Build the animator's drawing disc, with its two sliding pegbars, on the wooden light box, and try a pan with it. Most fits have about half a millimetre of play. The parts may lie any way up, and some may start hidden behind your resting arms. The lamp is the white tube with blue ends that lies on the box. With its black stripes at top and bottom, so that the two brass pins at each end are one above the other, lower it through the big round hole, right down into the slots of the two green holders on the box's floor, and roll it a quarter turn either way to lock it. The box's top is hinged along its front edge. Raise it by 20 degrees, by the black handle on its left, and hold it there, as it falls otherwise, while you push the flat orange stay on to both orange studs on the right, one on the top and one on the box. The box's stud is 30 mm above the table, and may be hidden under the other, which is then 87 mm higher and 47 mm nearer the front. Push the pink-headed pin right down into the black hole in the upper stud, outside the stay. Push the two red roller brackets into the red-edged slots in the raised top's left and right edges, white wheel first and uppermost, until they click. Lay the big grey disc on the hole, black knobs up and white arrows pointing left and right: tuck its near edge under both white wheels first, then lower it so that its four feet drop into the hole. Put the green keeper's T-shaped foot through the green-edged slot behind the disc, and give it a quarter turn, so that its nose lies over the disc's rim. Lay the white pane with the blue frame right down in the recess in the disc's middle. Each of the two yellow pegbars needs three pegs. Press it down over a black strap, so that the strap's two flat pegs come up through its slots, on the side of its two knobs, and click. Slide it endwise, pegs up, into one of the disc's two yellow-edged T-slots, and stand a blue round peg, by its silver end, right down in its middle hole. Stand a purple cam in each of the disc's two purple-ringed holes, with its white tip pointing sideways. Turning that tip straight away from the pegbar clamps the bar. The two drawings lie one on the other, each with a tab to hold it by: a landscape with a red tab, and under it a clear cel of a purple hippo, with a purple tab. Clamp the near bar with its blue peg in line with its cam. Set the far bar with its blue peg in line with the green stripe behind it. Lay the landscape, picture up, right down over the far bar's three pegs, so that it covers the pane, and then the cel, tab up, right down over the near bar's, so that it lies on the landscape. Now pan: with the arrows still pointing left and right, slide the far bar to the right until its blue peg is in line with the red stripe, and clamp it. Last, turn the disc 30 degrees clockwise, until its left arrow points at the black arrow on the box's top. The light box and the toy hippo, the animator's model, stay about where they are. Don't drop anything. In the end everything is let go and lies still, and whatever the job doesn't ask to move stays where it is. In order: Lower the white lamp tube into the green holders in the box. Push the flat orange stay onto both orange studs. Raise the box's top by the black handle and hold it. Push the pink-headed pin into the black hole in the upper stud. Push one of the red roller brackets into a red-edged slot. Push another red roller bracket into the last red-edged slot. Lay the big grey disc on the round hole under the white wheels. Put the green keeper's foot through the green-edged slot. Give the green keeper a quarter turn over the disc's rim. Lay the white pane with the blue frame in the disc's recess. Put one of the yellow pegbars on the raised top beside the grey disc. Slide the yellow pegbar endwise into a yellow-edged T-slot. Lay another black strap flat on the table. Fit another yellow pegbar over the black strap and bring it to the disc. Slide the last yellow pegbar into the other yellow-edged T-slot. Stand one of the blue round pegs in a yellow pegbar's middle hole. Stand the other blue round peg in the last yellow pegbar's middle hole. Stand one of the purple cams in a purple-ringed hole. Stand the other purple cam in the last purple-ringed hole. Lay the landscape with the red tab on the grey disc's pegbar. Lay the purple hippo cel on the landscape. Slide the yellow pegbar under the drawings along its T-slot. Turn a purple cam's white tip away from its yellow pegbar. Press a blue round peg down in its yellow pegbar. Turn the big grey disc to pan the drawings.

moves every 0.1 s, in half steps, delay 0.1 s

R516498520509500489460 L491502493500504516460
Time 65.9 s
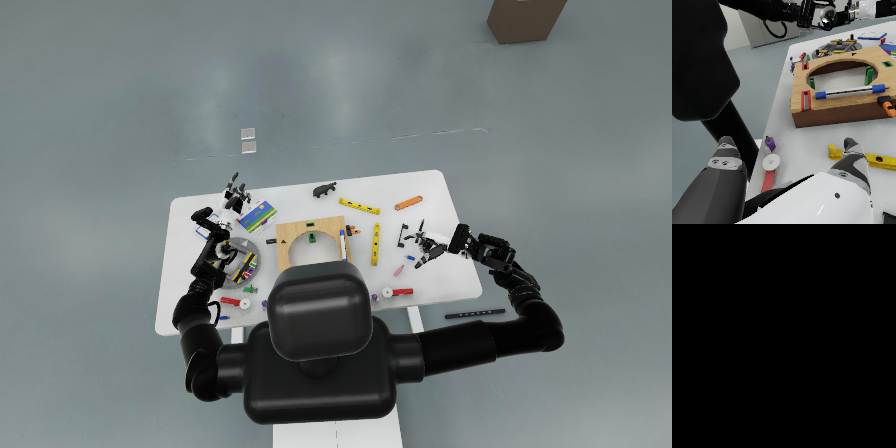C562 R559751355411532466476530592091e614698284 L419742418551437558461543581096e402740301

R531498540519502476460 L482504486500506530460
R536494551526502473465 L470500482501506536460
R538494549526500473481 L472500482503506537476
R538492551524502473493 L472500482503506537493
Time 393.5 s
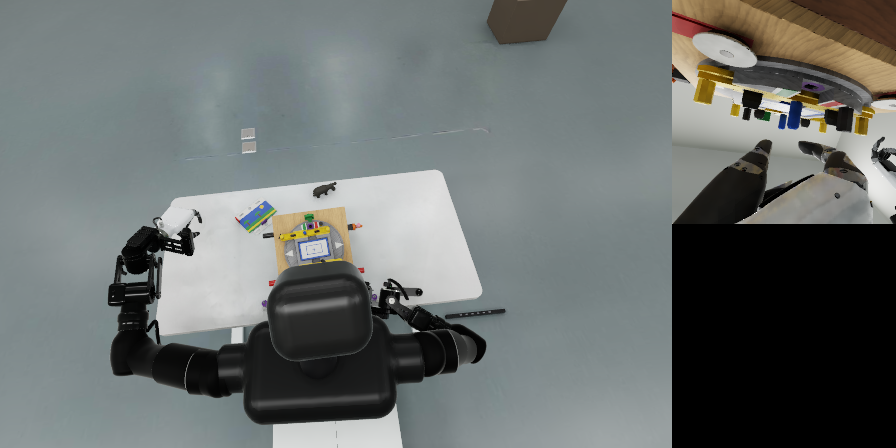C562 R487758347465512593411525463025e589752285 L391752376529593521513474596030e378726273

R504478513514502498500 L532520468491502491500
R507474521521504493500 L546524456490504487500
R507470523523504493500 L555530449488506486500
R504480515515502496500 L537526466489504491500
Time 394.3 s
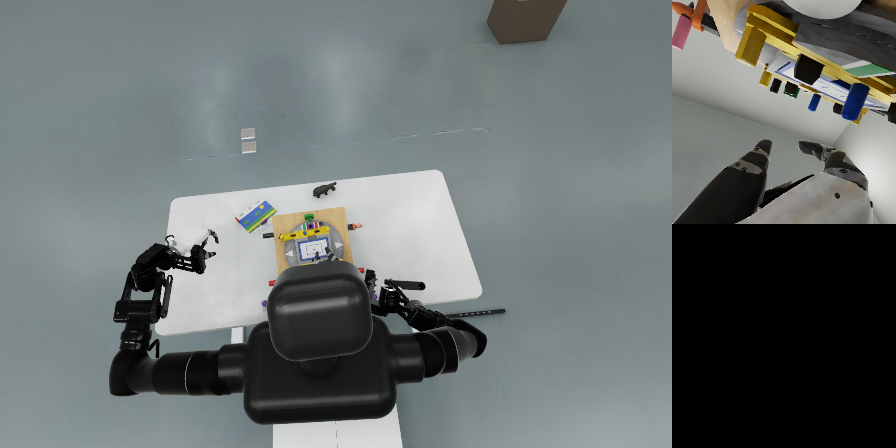C562 R491750355471492595412542477025e590750288 L406759361541591510514483597030e378730263

R509488511513502494500 L541522465489504489500e495486479
R514486518518506488500 L552526454488506486500e495486473
R516484520522506489500 L555534447486506486500
R509488511513502494500 L539522465489504491500
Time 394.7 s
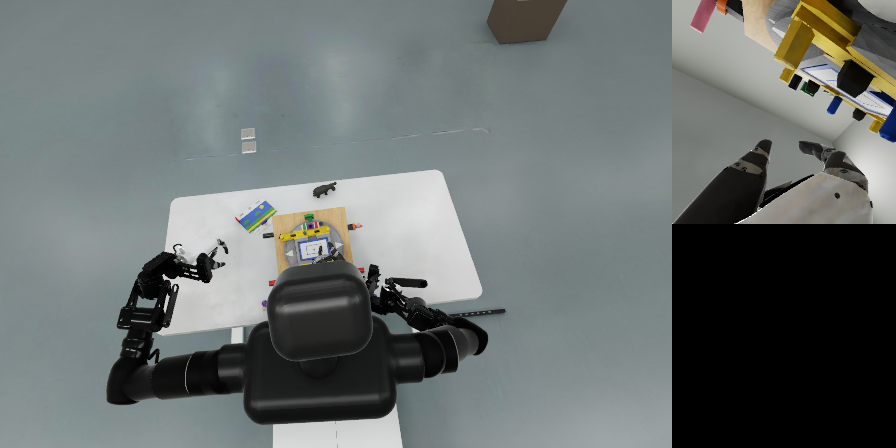C562 R493747358473483595415550485025e590749290 L413763353548588504516487598030e379730258

R511492511511504491500 L541524463489504489500
R514488516518506488500 L552526454488504484500
R516484518522506489500 L561532445484506484500e499490474
R511490511513504492500 L543520463489504489500e494482485
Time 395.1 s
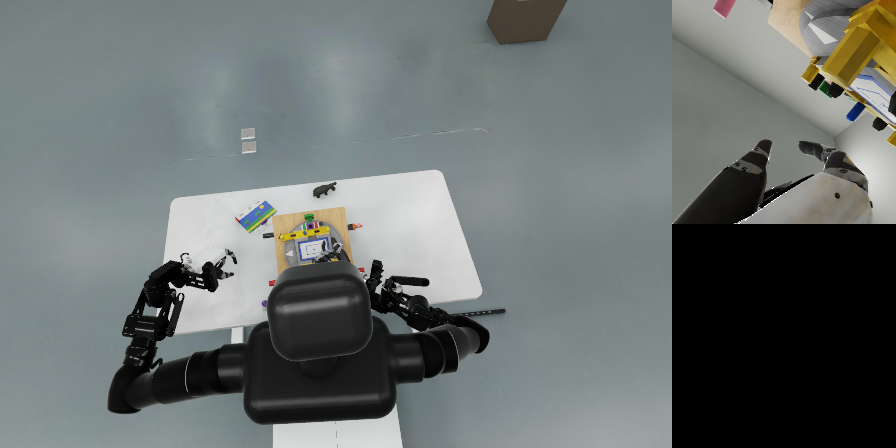C562 R496744361475474593418557495025e591748291 L421766346554584498518491598030e380731253

R511494511511502491500 L539522461489504491500
R514490514518504488500 L551526452486504486500
R520490519520506486500 L562530443484506482500
R513494512511504491500 L543522461487504488500
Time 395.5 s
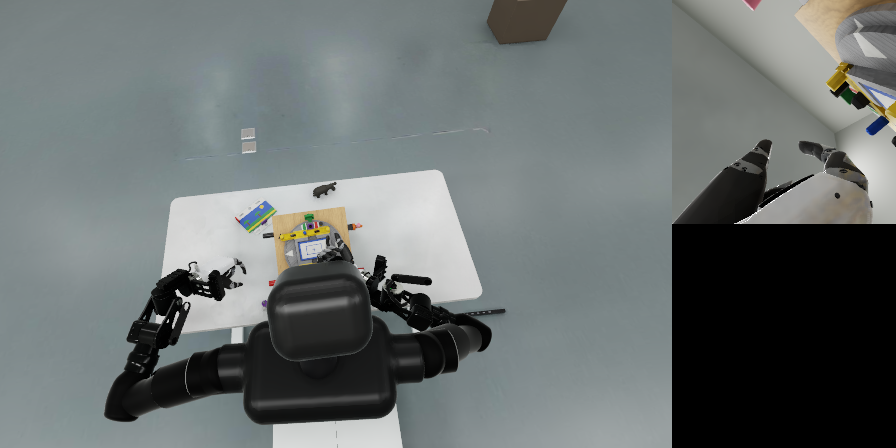C562 R499742364476465590422563504025e592747291 L428770339558581492520495598030e380731249

R513494512513504490500 L545520461487504488500
R518490516520506486500 L553524452486504484500
R520490519518506486500 L555526449486504484500
R520490517518506484500 L548522456488504486500
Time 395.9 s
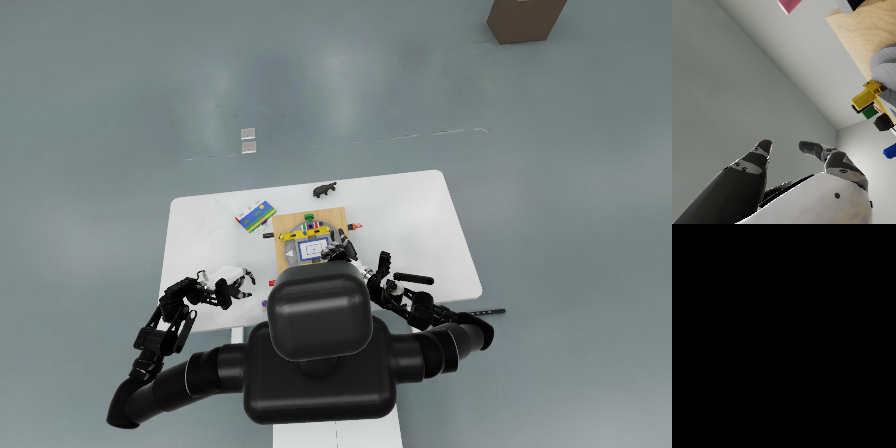C562 R503740368477456587428568515025e594745292 L435774332563576486523499597030e382733246

R520492517518506484500e502498496 L541520463489502489500
R518494514516506488500e501502494 L536518470489502489500
R511500509509504491500 L532514474491502491500
R511498509509504491500 L520516482493502493500
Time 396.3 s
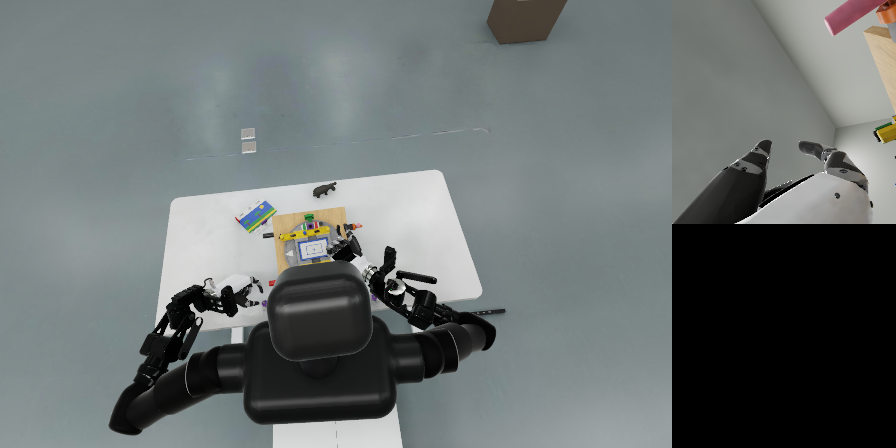C562 R506738371476448582436572526025e595744292 L441777326566573482524502597030e384734243

R513498510511504491500 L516518488493500493500
R511498507509502493500 L513518492495500493500
R507498507507502493500 L513514492495500495500
R507498507507502493500 L513514492495500495500
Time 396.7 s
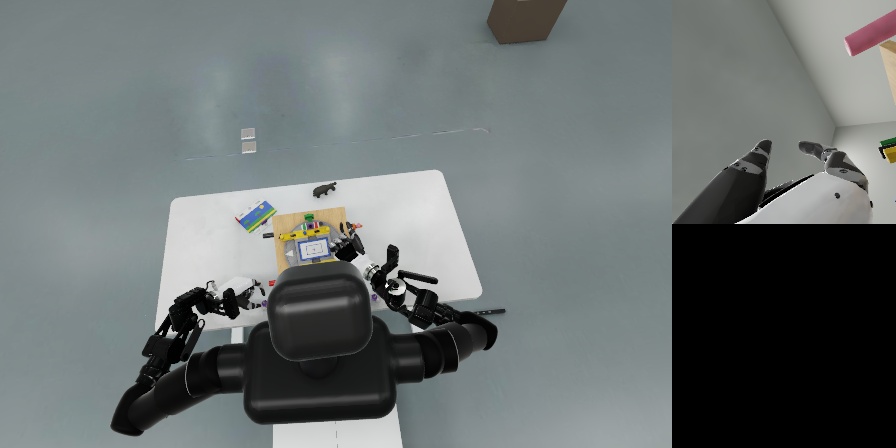C562 R509737373475444579440573533025e595744292 L441780325567572481525502597030e385735243

R509498507507502493500 L511514491495500495500
R509498507507502493500e499504494 L513514492495500495500
R505498505504500497500e497508492 L513510494495500495500
R500506500 L513506492495500493500
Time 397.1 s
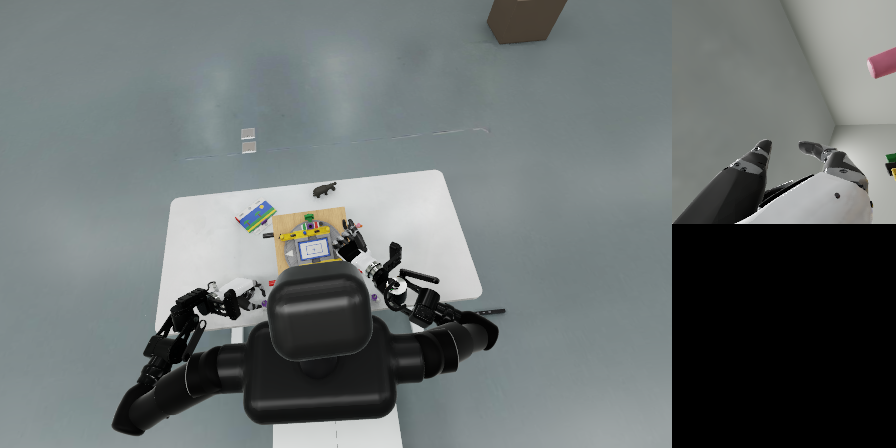C562 R511736374473441576444574538025e596743292 L441782325566572481525503597030e385736243

R498504500 L511504491495500493500
L511504491495500495500
L511504491495500495500
L511502491495500495500
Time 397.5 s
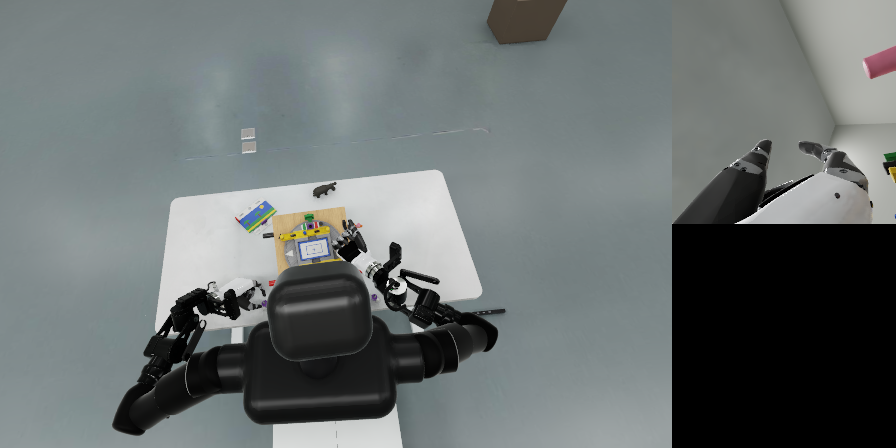C562 R510736374473441576444574538025e596744291 L442782325567572481525503597030e385736243

L507500495
L504502497
L504500499
hold
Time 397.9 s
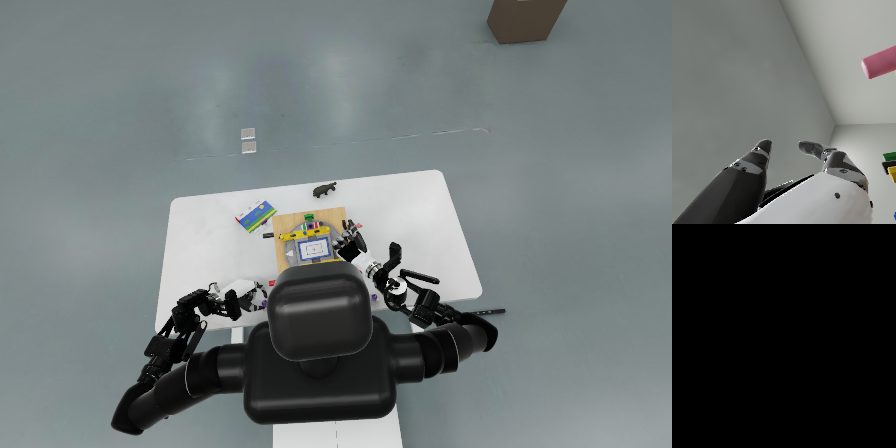C562 R510736374473441576444574537025e596744291 L443783325568570480525504597030e384735243

hold
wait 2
L500506500
L500512500
L498516500
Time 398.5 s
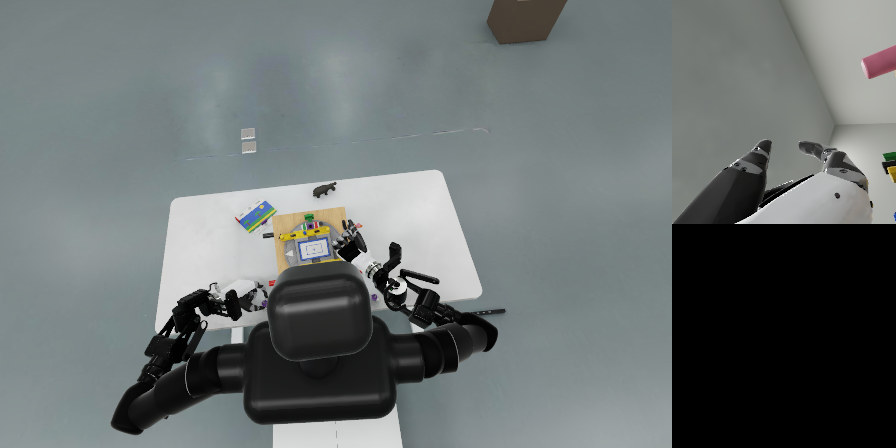C562 R510736374473441576444574537025e596744291 L443783324568570479525504597030e384736243

L500514500
L500508500
hold
hold
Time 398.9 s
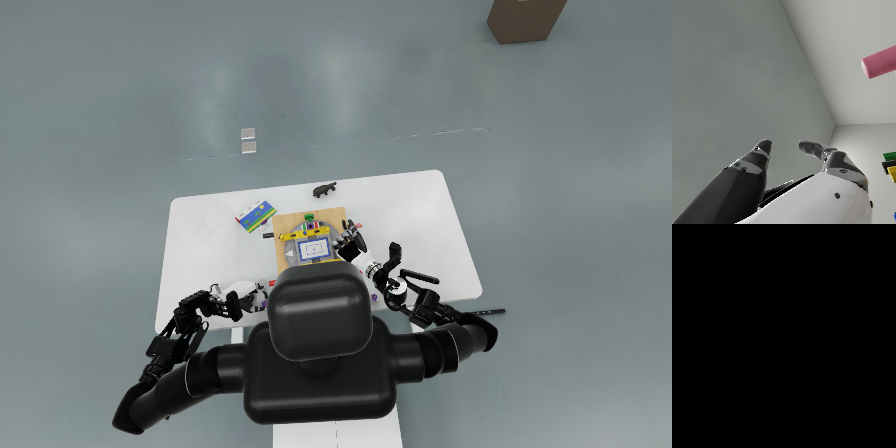C562 R510736374473441576444574537025e596744291 L443785324568570479525504597030e385736243

hold
L500502500500500500468
L500502500500500500468
L500500500500500500486
L500500500500500500486
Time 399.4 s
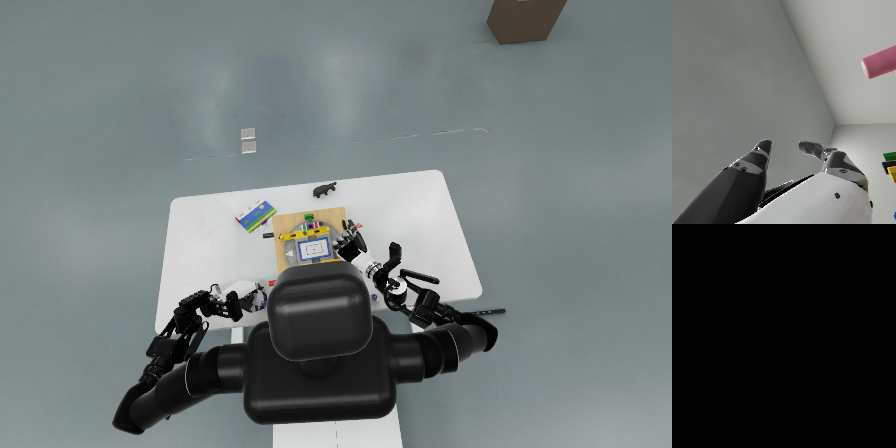C562 R510736374473441576444574537025e596744291 L443785324568570479525504597018e385736243

L500500500500500500486
L500486500
L500470500
L500464498
L498464498
L498478498
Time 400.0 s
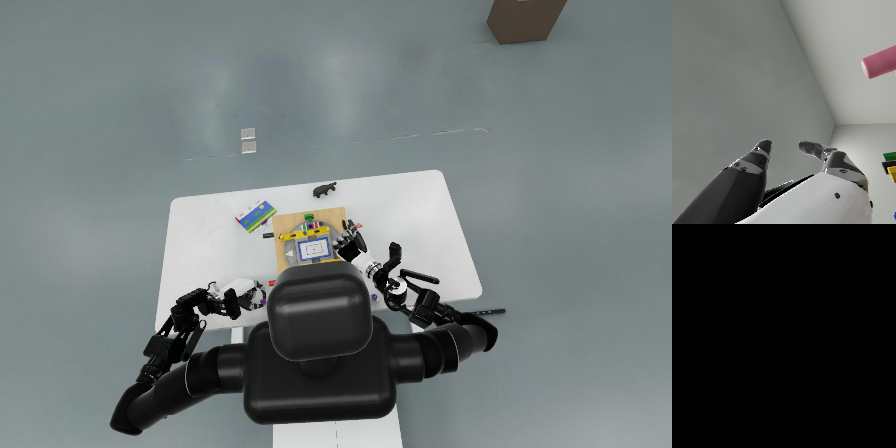C562 R510736374473441576444574537025e596744291 L443780325569570480525504597018e384735243

L500494498
hold
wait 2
R516502504510506487500 L504470501
R531506508521510477500 L507442505501500496490
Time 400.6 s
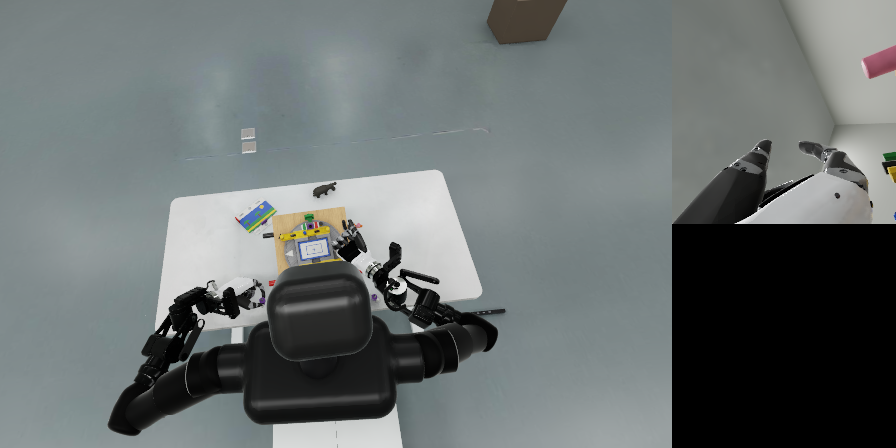C562 R511736374473440575445574539025e596744291 L443777324569570479525504597018e383734244

R535510511519508476500 L518434518503502492490
R531510508515506480500 L527440526504502488490
R527508508515506480500 L528440530506502487490e485490536
R527508508515506480500 L532444532504502484490e485488540
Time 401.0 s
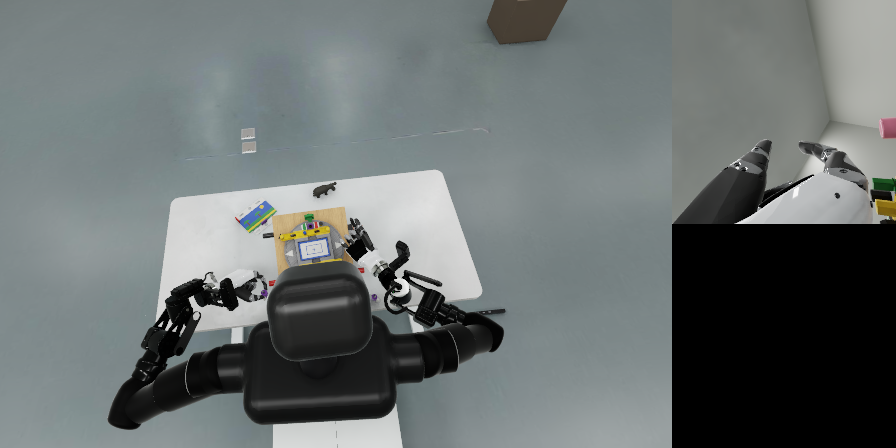C562 R517737376466435568460575552025e599741290 L447764328574564480525501597018e382734248

R527506508515506480500e508496487 L534450535504502486490
R527506508514506482500e506498485 L534450537506502485490
R526514505512506481500 L537448539506502483490
R526510505515506480500 L539450539505502480490
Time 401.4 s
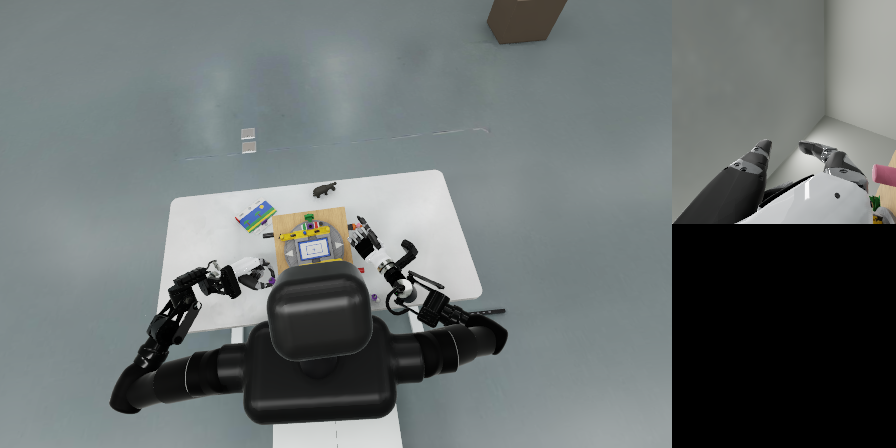C562 R522737378459432562473573562025e600739289 L455754334580556480527496596018e381734256

R527508508515504480500 L539452539505502480490e506512549
R527508508513504479500 L541456540505502480490e510514550
R527506508515504480500 L543456542505502480490
R525504507515504480500e506496489 L543456542505502478490
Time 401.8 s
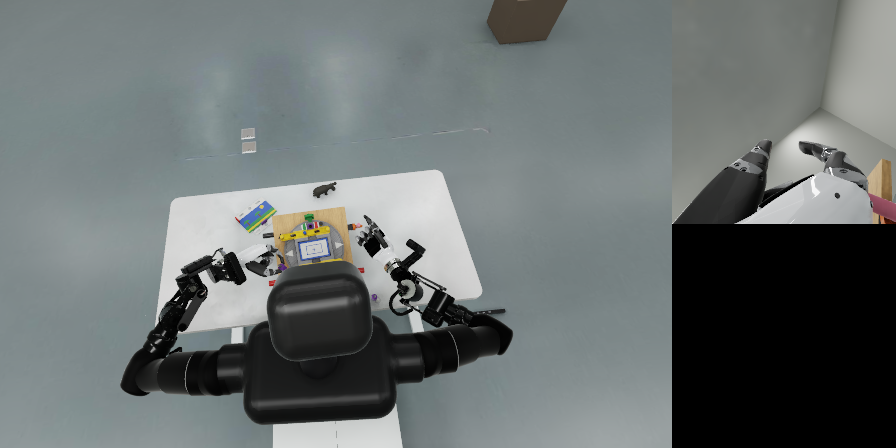C562 R527738379451433556485569571025e603737288 L463745342587545480527490596018e383738266

R525506507515504480500e506496489 L545458544505502476490
R526512505511504479500 L549462545505502474490
R528508506513504479500 L549462543505502476490
R527504508515502480500 L551468543505502476490
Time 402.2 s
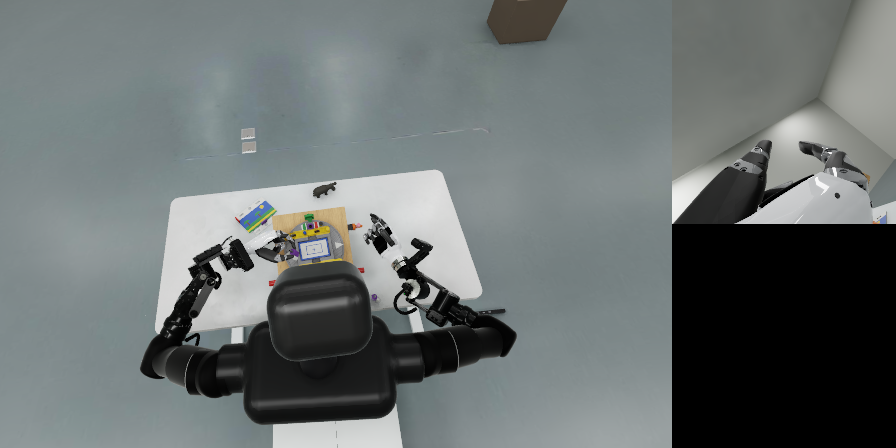C562 R532738380443435550497562578025e604735287 L472737350593531480526483595018e389744276

R525506507513502479500 L553470545505502474490
R525504507513504477500e505494493 L553472545503504474490
R529504508515502474500e507492491 L545480540503504478490
R533514508516502470500 L542486536505502480490
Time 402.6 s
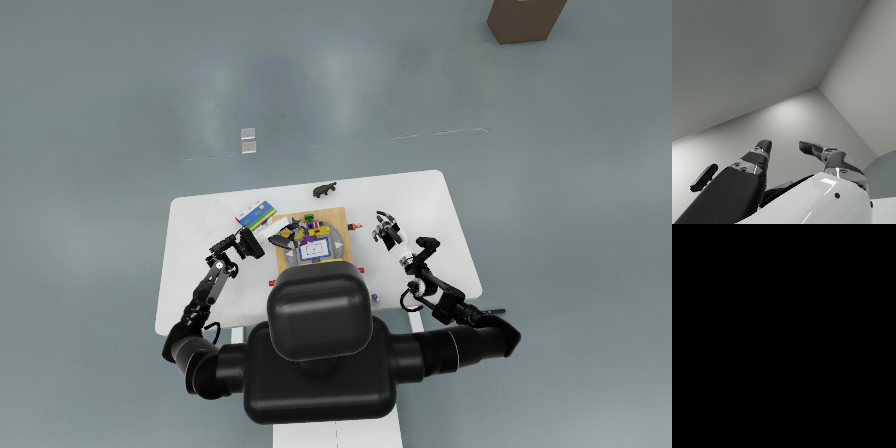C562 R536738382433440543507553585025e606733286 L481732359596516478525476594018e399749285

R537512511516502468500 L540490533505502480490
R533506510516502470500 L538492531502502482490
R524500505511502479500 L523494521501500490490
R522502505510500481500 L518500516501500490490
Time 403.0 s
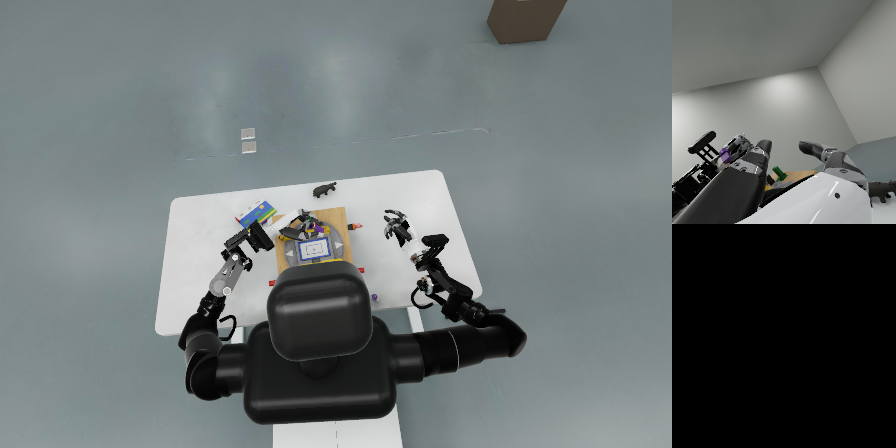C562 R542740384422450538518540590025e608729286 L489730366597505478523471593018e406752291

R522504505511500477500e503496492 L518504516501502490490
R523502507511500479500e503498492 L520508517501502492490
R512510502503500490500 L511500509
R512506502503500492500 L509500507501500496490
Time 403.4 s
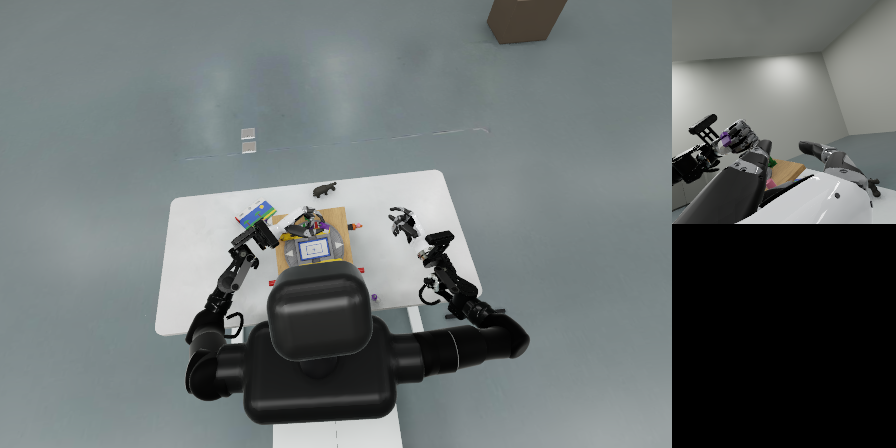C562 R546739385416459535523530592025e608728285 L492731368597500477522469592018e410753293

R510502501506500489500 L509502509501500494490
R512502502506500489500 L511504509
R512502502503500490500 L511502509501500496490
R512502504503500490500 L509500509
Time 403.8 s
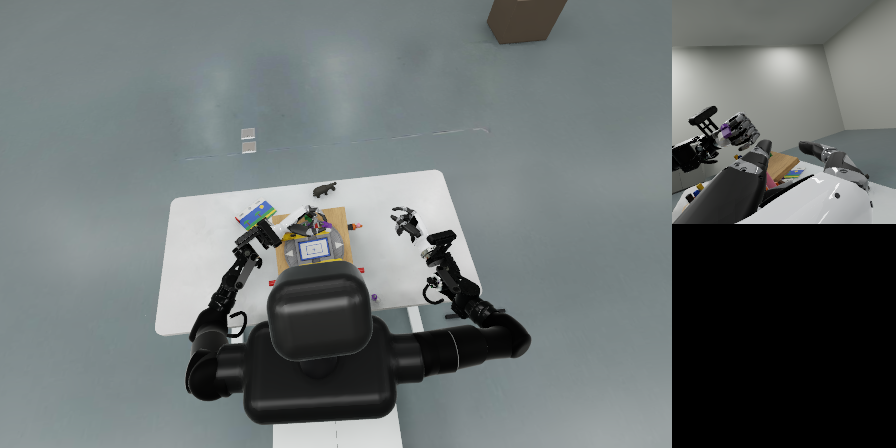C562 R548740385413464534525526593025e609727285 L493732370597497477521468592018e412753294

R510502503506500489500 L509502509501500496490
R508500501505500493500e499504494 L507502507
R504500501e499506492 L504502502e495494505
R501508496 Le491492505
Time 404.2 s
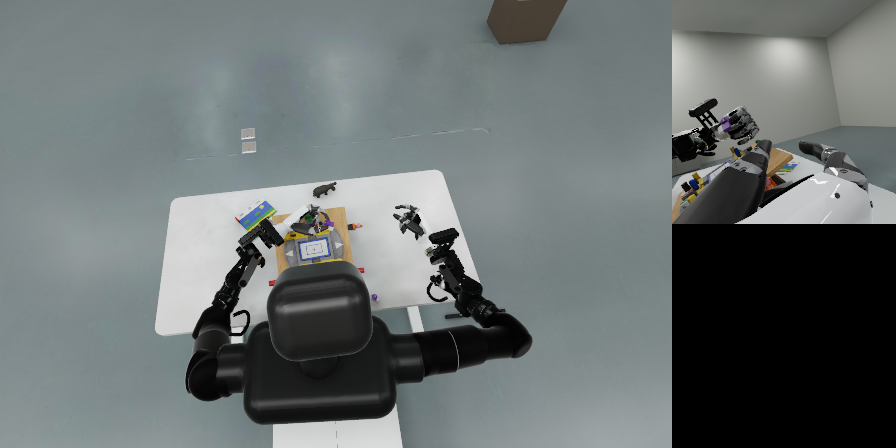C562 R550739386411468532527521594025e609726285 L495733371597495476521468592018e414753295

R498506498
hold
hold
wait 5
R490500470493496505488
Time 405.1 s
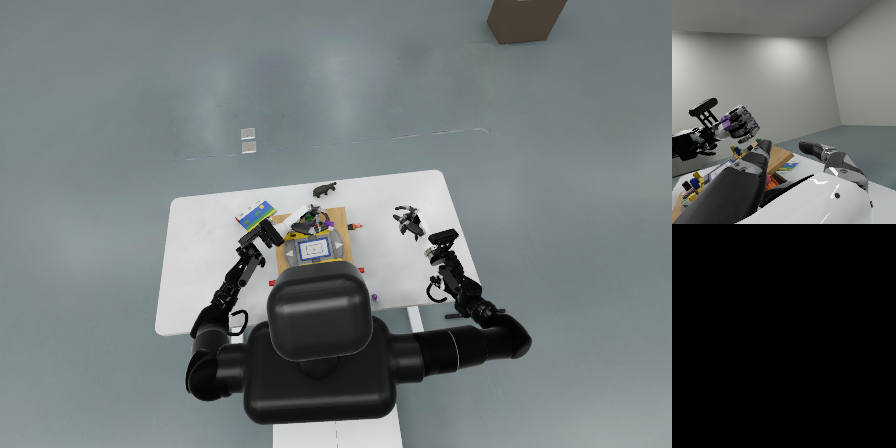C562 R549740386411468533527521594025e609727284 L495732371597495477521467592018e413752296

R479498443488492513488
R489500460491496509495
R485502462486494512500
R472498448481490522500
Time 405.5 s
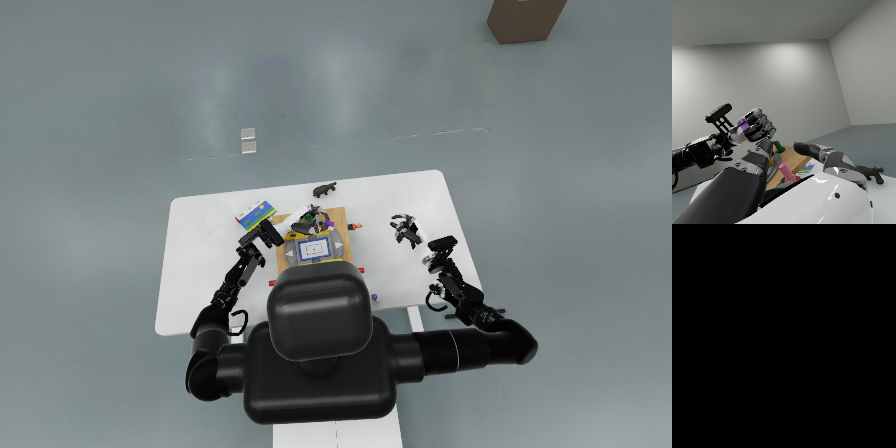C562 R546740378412463531521530593018e611725281 L495732371597495477521467592018e413752296

R479500461488492515500e503502474
R482502469488494515500e499506478
R471504462479490521500
R462500463477486525500
